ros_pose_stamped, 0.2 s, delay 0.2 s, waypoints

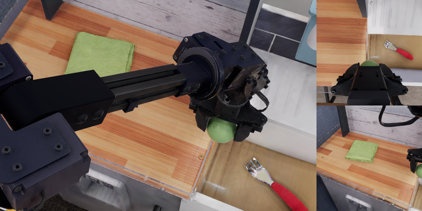R 292 -148 197, 1 0 -100, 8 -100 0, 40. Camera 36 -172 732, 41 20 -89, 43 -90 0
pose: {position: {x: 0.2924, y: -0.1480, z: 0.1970}, orientation: {x: -0.999, y: -0.042, z: -0.006, w: 0.001}}
gripper: {position: 0.0397}

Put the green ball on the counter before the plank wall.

pose: {position: {x: 0.3570, y: -0.0739, z: 0.1935}, orientation: {x: -0.998, y: -0.056, z: -0.008, w: -0.001}}
gripper: {position: 0.0259}
